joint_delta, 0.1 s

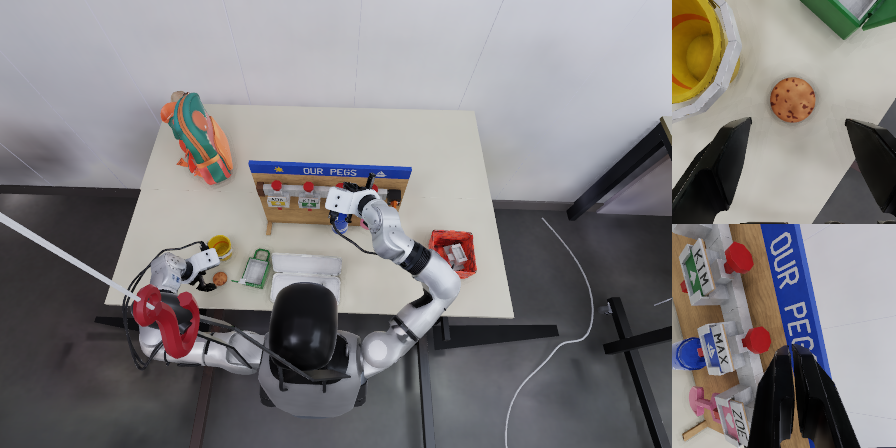R joints -112 -66 60 -10 41 52 32, 383 -56 321, 76 45 -47, 60 -22 77, 0. L joints -8 91 -9 13 -27 11 -68, 228 322 52, 18 -31 -93, -88 -48 -1, 65. Camera -107 -45 1069, 46 1 -89, 4 -100 1

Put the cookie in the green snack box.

L513507505506497497502500
